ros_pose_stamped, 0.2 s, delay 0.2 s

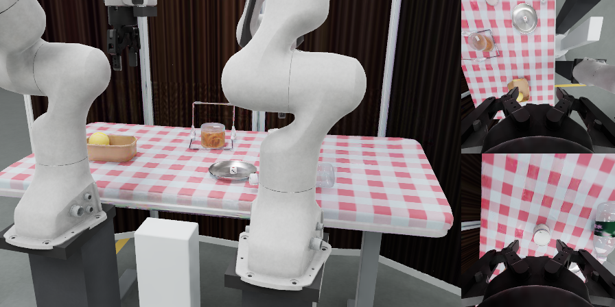R 568 -136 146, 3 -2 -100, -94 -34 -3, 85. L 321 249 310, -4 0 -100, -100 -1 4, 85. Camera -840 -367 518, 91 25 -34, 27 -96 0
right_pose: {position: {x: 0.5682, y: -0.1358, z: 0.1460}, orientation: {x: -0.818, y: 0.574, z: -0.020, w: 0.002}}
right_gripper: {position: 0.0849}
left_pose: {position: {x: 0.3210, y: 0.2490, z: 0.3100}, orientation: {x: 0.711, y: -0.703, z: -0.015, w: 0.014}}
left_gripper: {position: 0.0850}

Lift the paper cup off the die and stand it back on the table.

right_pose: {position: {x: 0.5542, y: -0.1338, z: 0.1485}, orientation: {x: -0.821, y: 0.571, z: 0.001, w: 0.001}}
right_gripper: {position: 0.0850}
